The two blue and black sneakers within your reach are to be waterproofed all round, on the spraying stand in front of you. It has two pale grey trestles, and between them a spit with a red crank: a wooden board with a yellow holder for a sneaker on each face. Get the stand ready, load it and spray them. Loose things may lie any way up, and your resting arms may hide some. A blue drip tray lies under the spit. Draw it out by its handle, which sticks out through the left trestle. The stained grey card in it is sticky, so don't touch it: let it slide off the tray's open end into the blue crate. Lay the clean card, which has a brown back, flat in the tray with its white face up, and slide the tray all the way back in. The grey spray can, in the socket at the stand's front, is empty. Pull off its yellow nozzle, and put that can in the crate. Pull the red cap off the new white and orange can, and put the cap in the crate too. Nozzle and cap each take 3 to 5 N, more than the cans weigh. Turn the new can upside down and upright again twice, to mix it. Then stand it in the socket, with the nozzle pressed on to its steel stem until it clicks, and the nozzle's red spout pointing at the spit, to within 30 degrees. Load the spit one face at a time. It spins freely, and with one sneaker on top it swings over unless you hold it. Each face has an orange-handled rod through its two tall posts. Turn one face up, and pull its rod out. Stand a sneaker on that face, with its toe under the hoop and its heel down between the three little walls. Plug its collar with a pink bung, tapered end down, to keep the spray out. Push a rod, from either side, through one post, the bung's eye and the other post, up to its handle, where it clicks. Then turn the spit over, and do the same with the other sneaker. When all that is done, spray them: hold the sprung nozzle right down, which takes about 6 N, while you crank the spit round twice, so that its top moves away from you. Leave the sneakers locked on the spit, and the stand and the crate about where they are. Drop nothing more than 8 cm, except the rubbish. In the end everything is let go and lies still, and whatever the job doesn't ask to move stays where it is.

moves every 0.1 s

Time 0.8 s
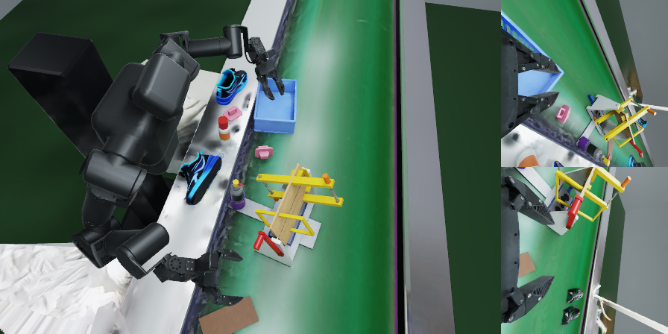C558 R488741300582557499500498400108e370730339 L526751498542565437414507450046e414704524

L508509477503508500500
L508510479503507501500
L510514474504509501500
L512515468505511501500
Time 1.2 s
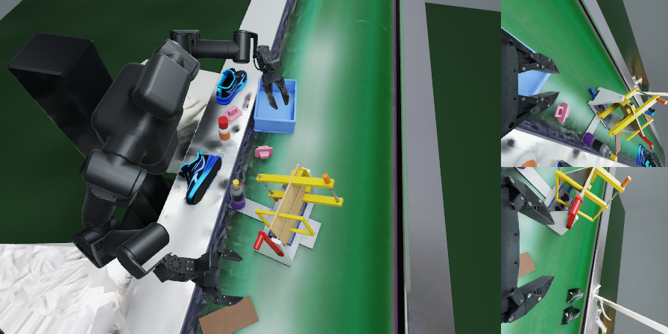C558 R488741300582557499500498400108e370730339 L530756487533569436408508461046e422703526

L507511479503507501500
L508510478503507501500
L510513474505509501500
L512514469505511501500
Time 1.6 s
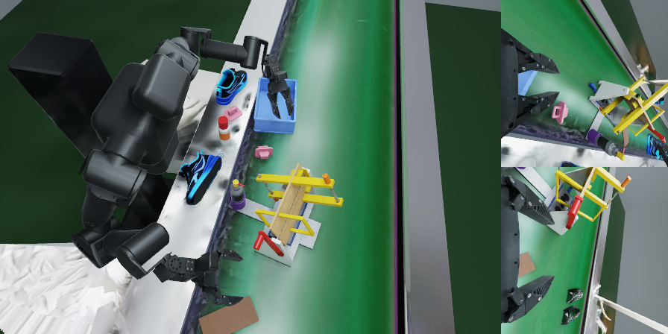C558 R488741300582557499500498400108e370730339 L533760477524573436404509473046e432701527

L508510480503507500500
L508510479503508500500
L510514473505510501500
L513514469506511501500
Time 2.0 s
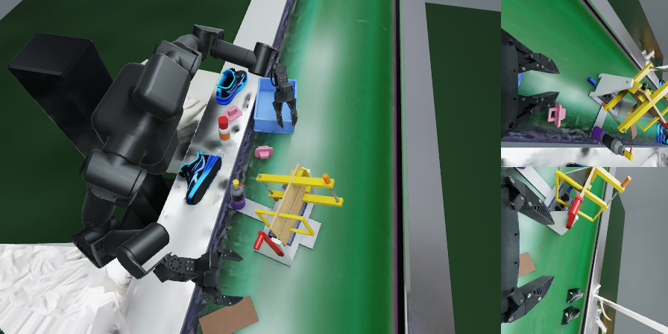C558 R488741300582557499500498400108e370730339 L536766467515577438401509486046e444700527

L509509480503507500500
L509508479503507500500
L511512474505509501500
L512513466504511501500
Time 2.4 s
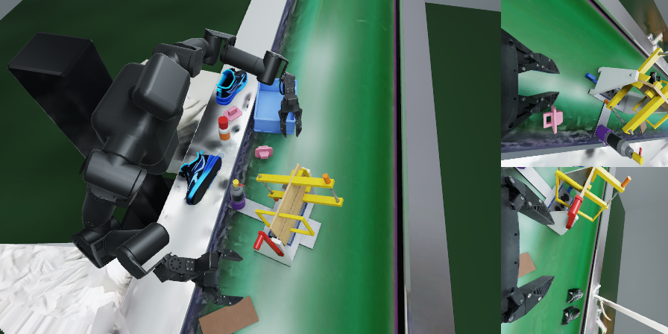C558 R488741300582557499500498400108e370730339 L539771457507581442400508499046e454703522

L510508477502507500500
L510508477502507500500
L511512474504509501500
L512513465504511501500
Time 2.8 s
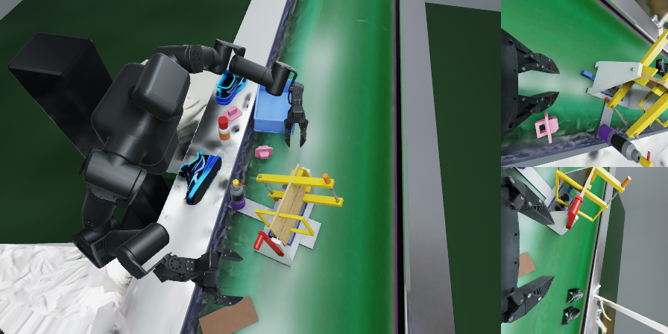C558 R488741300582557499500498400108e370730339 L542775449500583445401507509046e462708515

L510507476503507500500
L509508477503507500500
L511512474504509501500
L511514465504511501500
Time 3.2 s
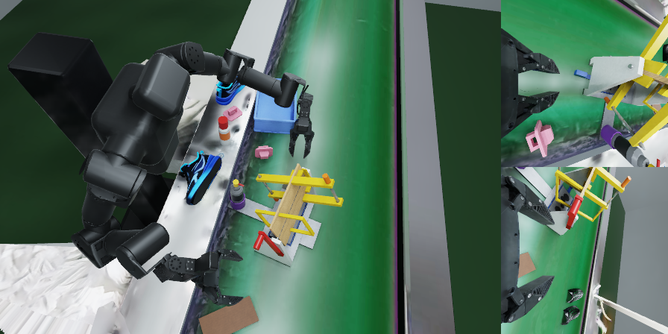C558 R488741300582557499500498400108e370730339 L546780437492587451403505524046e473712502

L509508477503507500500
L508507480502506501500
L509509481503506501500
L508508477503507501500
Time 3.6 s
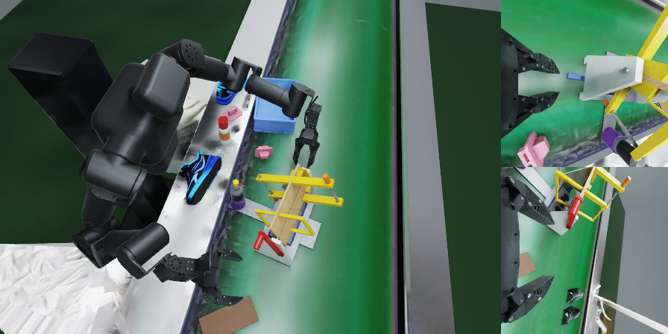C558 R488741300582557499500498400108e370730339 L549784428487588455406503533046e480713492

L507506483503506500500
L506505487502504500500
L503504493
L502503494501502501500
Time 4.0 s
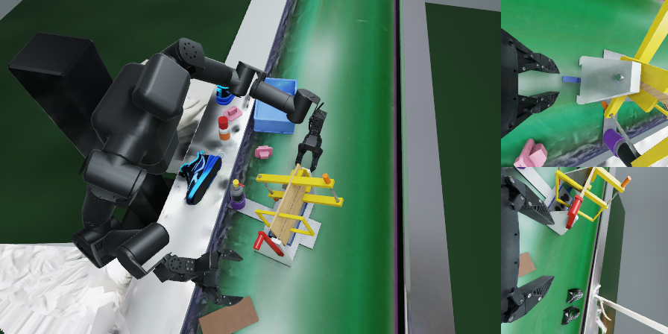C558 R488741300582557499500498400108e370730339 L551786423484589458408501538046e484712485

L502503494501503500500
L502502492501503500500
L502503495
L502502495501502500500
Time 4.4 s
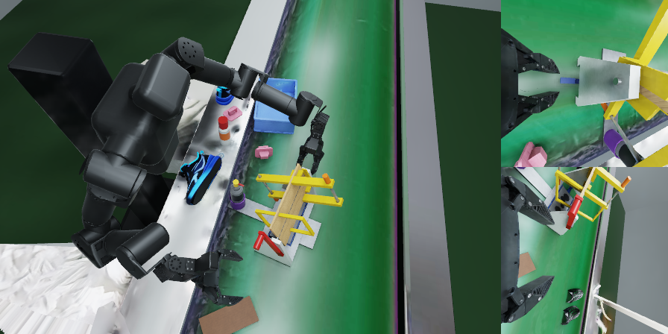C558 R488741300582557499500498400108e370730339 L552787421483590460409501541046e486711481

L502503495
L502502494501502500500
L502502496
L501500498
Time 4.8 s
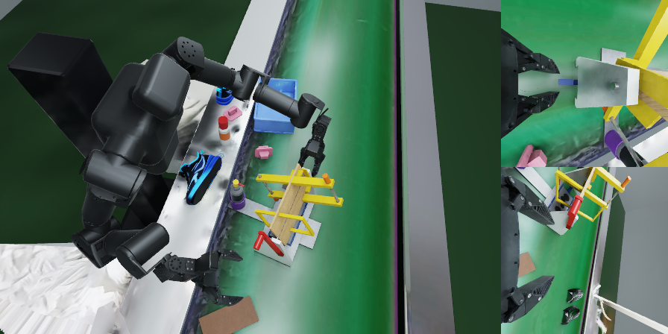C558 R488741300582557499500498400108e370730339 L553788419482590461410500543046e488711479

hold
hold
hold
L498509496
L497517492501500500500
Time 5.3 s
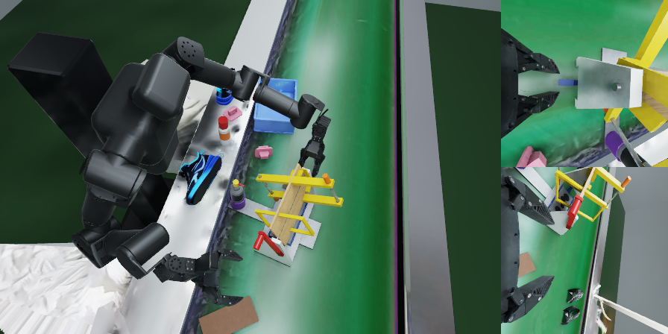C558 R488741300582557499500498400108e370730339 L552790418482591461410500543045e488711478

L496513492
L497511494
L498512495
L497513494
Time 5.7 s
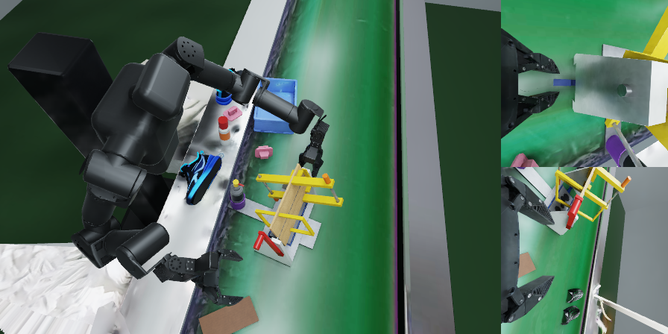C558 R488741300582557499500498400108e370730339 L551795416482591462410500543045e488712474

L498510495
L499506497
L500505497
L500505497
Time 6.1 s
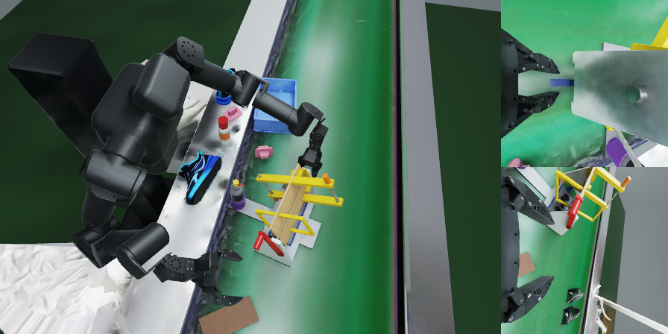C558 R488741300582557499500498400108e370730339 L551797415482591462410500543045e488712472

L499506497
L499505497
L499505497
L499505497
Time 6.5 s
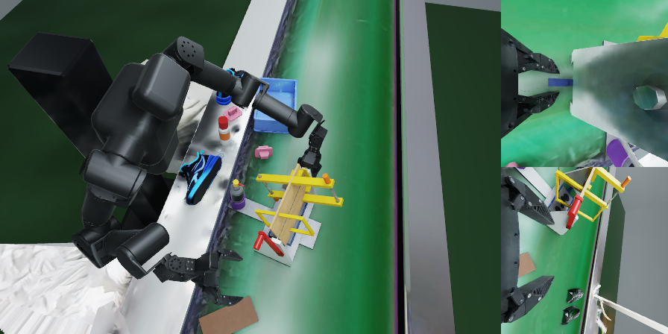C558 R488741300582557499500498400108e370730339 L550799414482591462410500543045e488713471

L499504498501501500460
L500501499501501500460
L501500499500500500465
L500500500500500500483
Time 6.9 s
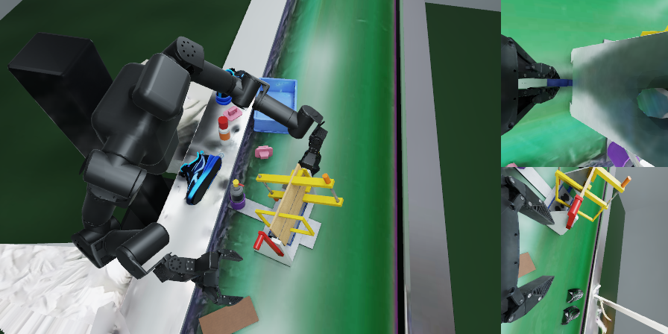C558 R488741300582557499500498400108e370730339 L550800414482591463410499543018e488712470

L500500500500500500483
L500500500500500500483
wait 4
L505498510500500499490
L510496521500500498490
L515495532500499497490
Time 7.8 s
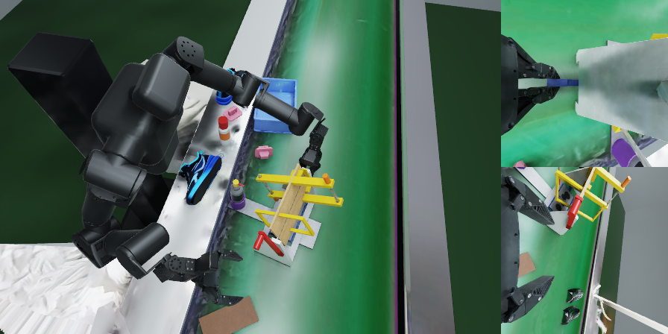C558 R488741300582557499500498400108e370730339 L552799419483591463410501544018e489712472

L516494534500499496490
L511495522
L510494522500500497490
L513492527499500495490
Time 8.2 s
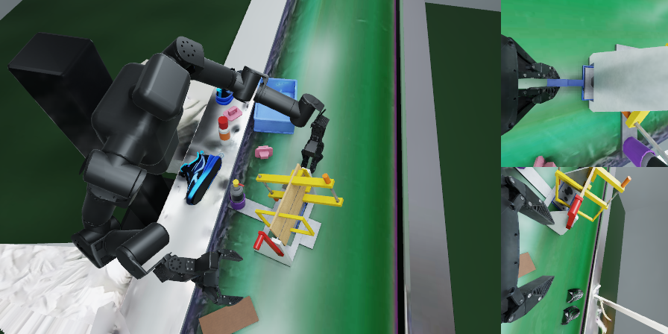C558 R488741300582557499500498400108e370730339 L557797429487592462410506544018e489710477

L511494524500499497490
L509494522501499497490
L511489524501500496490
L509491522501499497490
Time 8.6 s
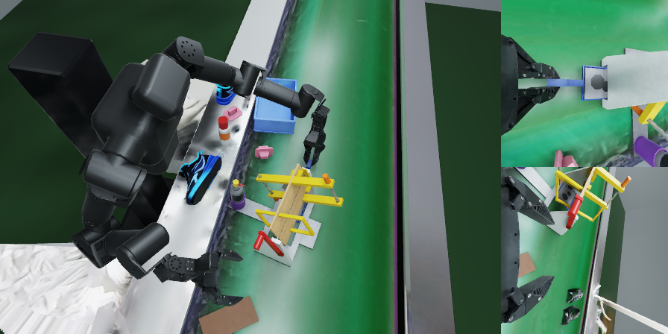C558 R488741300582557499500498400108e370730339 L561794439492593464410509543018e489708482

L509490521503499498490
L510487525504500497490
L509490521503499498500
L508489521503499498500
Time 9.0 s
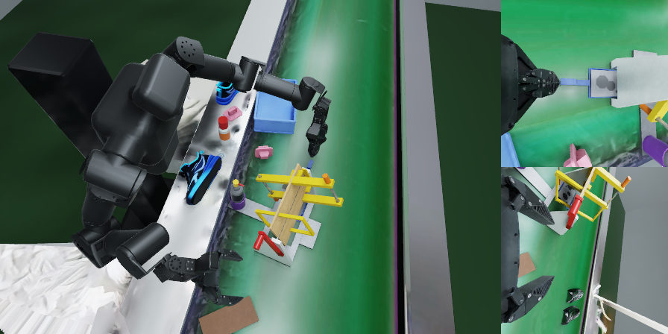C558 R488741300582557499500498400108e370730339 L564791446495594467410510542000e489706486

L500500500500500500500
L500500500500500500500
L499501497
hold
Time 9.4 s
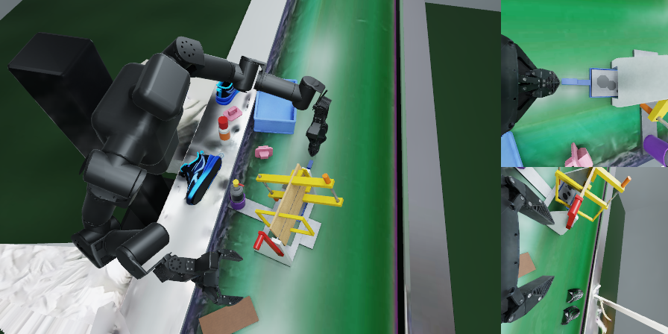C558 R488741300582557499500498400108e370730339 L564790447495595468410510543000e489706486

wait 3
L500500501500500500540
L500500501500500500540
L500500501500500500537
L500500501500500500519
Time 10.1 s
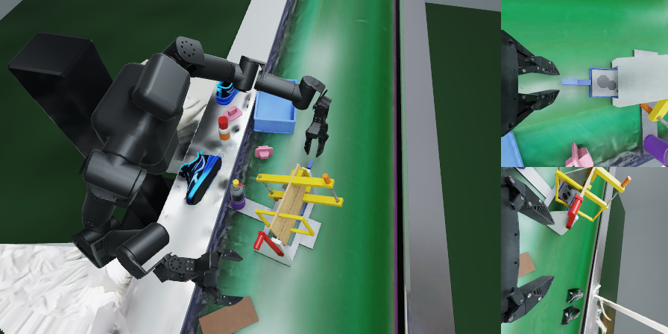C558 R488741300582557499500498400108e370730339 L564790447495595468410510543040e489706486

L500500500500500500508
hold
hold
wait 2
L498504493505500501500
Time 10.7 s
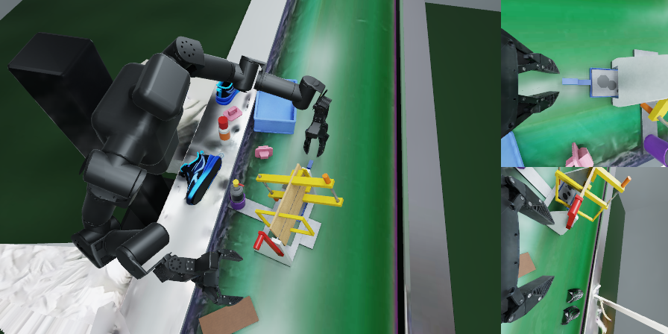C558 R488741300582557499500498400108e370730339 L564790448495595470410509542045e489706486

L497509486509499501500
L495511477508501501500
L494513481507501501500
L496511487506500501500
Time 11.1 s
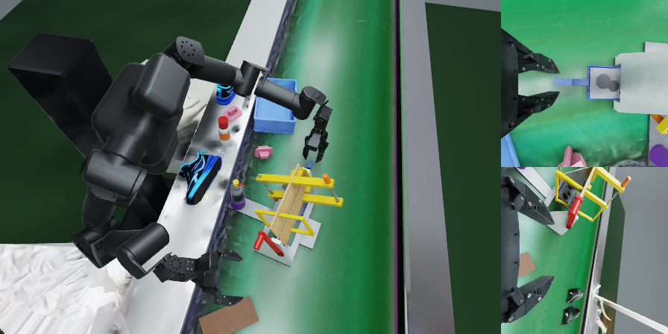C558 R488741300582557499500498400108e370730339 L563795443494598481410502543045e489708481

L497508488504500501500
L499505492
L499505496
L499506497501500500500
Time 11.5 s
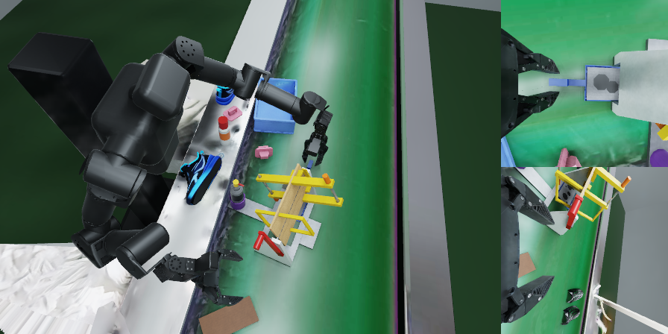C558 R488741300582557499500498400108e370730339 L562797441493598484409500542045e490708478

L499507496
L499506496
L500506497
L500506496
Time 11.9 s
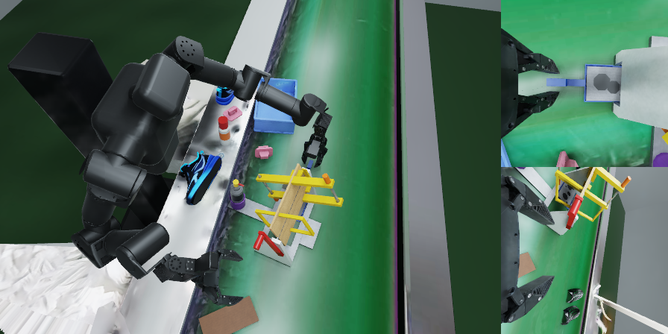C558 R488741300582557499500498400108e370730339 L562799440493599485409500542045e490709476

L499505496
L499502497500500500460
L500501498500501500460
L500501497500501500466
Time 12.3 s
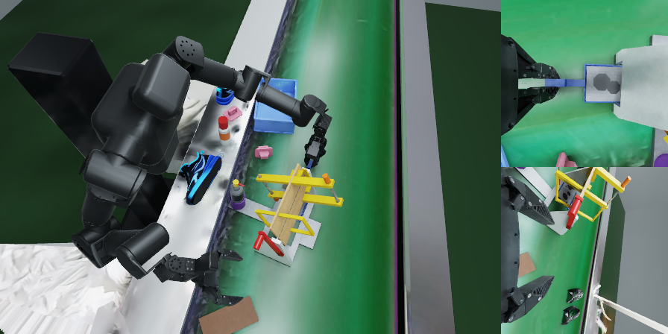C558 R488741300582557499500498400108e370730339 L562800440493599485410500543018e490709476

L500500497500500500483
L499500498500500500483
L499500498500500500483
L499501498
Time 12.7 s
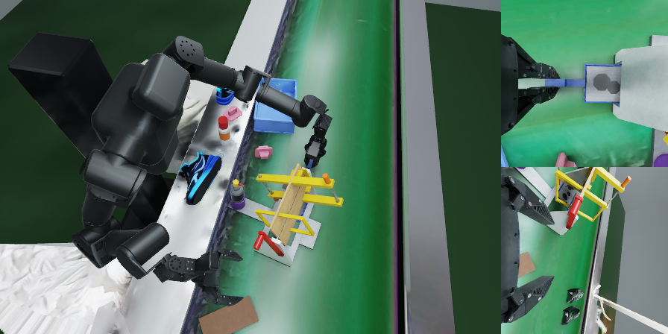C558 R488741300582557499500498400108e370730339 L562800439493599485409500543018e490709476

hold
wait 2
L504496509501500499490
L508492520503500498490
L511488531504499498490
